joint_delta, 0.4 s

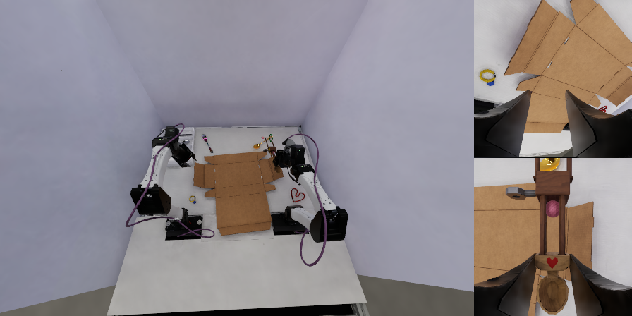R joints 3 62 45 -21 -11 6, 313 -252 174, 77 23 -60, 13 -97 -21, 40. L joints -1 86 83 -69 9 -42, 296 256 207, 31 -15 -94, 61 -73 31, 44. Camera -167 16 957, 54 -3 -84, -3 -100 1

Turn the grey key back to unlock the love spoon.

R632435484489609649460 L481516515464541399499
